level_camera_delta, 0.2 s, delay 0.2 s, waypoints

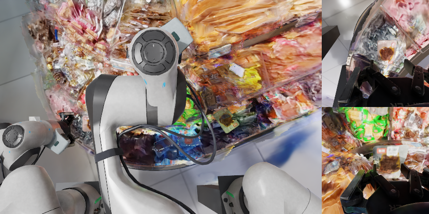R -20 635 343, -3 89 46, -99 -7 8, 65. L -366 1038 209, 22 94 26, -4 -26 96, 78. Camera 1852, 0 96 28, 100 0 0

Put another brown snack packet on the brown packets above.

R480511571509492495499 L500500500500500500499
